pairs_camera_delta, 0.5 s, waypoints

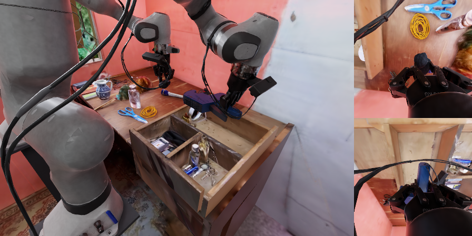R 201 -32 704, -14 72 68, -74 38 -56, 34. L -75 -202 990, -1 83 56, -79 -35 50, 44. Camera 538, 1 -82 -57

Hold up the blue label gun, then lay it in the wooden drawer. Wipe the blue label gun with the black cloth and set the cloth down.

R: position x=+45 y=+42 z=-47 rotation rx=+0.0 ry=+1.0 rz=+1.2 grip=-34 | L: position x=+9 y=+59 z=+40 rotation rx=+0.2 ry=+0.0 rz=-0.2 grip=-39
